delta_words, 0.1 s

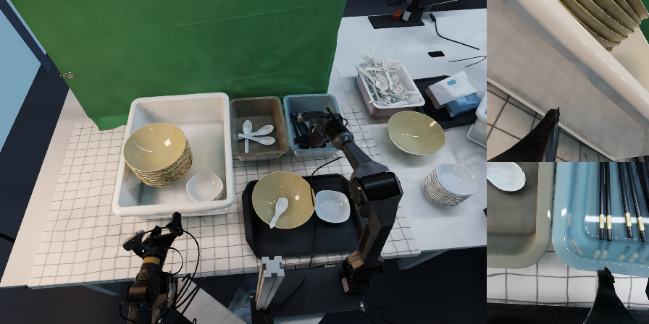R 230 858 618, -6 95 32, 99 3 11, 34. L -257 852 316, 5 31 95, 73 -66 17, 100. Camera 990, -1 84 54, 100 2 0

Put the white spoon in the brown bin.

R left 31 down 2 near 65 tipnear 2 cw 8 open 1 L right 0
